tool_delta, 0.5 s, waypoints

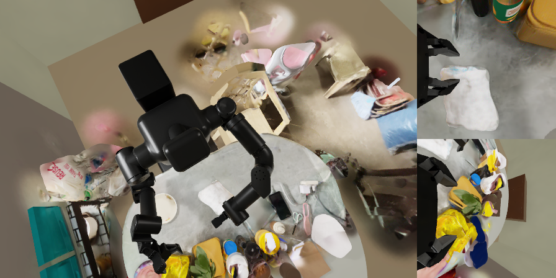R -162 1159 -323, 60 59 -54, -67 1 -74, 107. L 127 1356 -79, 1 100 -1, -61 1 79, 57. Camera 1409, 0 97 26, 100 0 0

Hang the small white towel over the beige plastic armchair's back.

L502506523498500498493
